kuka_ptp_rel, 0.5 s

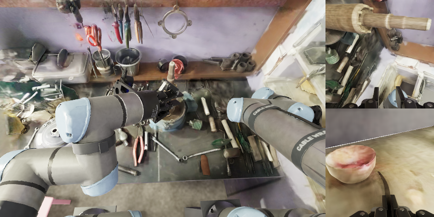R joints -95 -94 -129 -88 34 137, 264 -629 164, -43 -80 -43, -87 49 -2, 9. L joints -88 -59 -140 -29 43 -62, 360 -68 351, 48 -72 -50, 43 -31 85, 28. Camera 76 -1 771, 51 -4 -86, -4 -100 2

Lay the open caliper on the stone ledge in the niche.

R: PTP_REL {A1 -0.01, A2 -0.39, A3 -0.07, A4 0.47, A5 0.00, A6 -0.01}
R: GRIP(0.0)
L: GRIP(28.3)
